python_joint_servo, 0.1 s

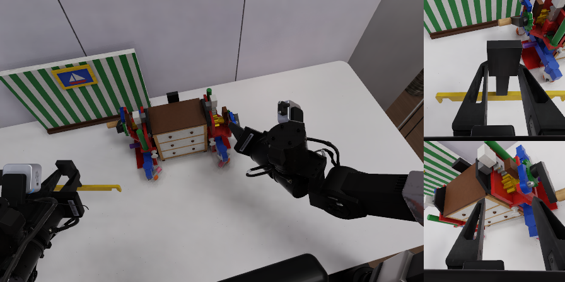R joints 39 94 -46 -26 -23 53, 367 -121 170, 90 23 -37, -7 -75 -65, 45. L joints -18 75 -36 -20 3 0, 340 234 186, 89 -24 -39, -26 -97 0, 28. Camera 58 25 663, 51 -13 -85, -26 -97 0
right.servo_j([0.685, 1.637, -0.799, -0.455, -0.398, 0.923])
right.gripper.move(0.045)
left.servo_j([-0.319, 1.314, -0.623, -0.354, 0.048, 0.008])
left.gripper.move(0.028)

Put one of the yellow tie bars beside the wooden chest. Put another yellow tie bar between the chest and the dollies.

right.servo_j([0.630, 1.616, -0.730, -0.497, -0.334, 1.071])
left.gripper.move(0.000)
